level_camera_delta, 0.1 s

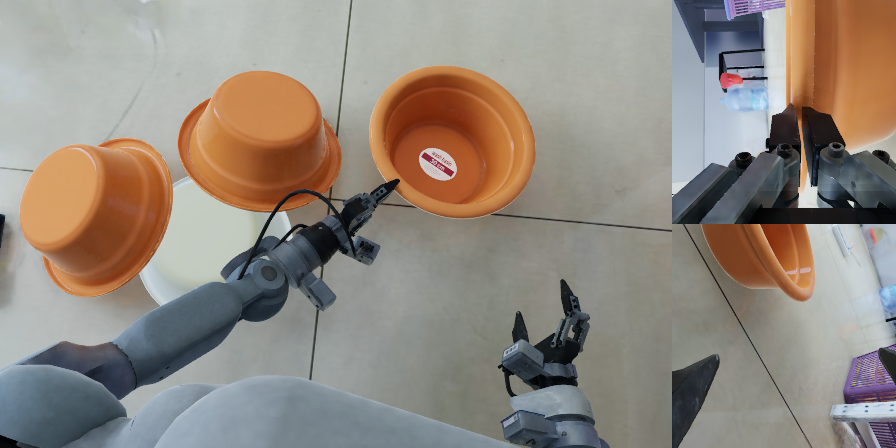R 312 988 134, 4 42 91, 44 -82 36, 101. L 99 1045 333, 75 16 64, -12 99 -11, 5. Camera 1196, 0 97 24, 100 0 0

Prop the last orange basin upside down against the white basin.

R500500500500500500501 L498454500507499492495
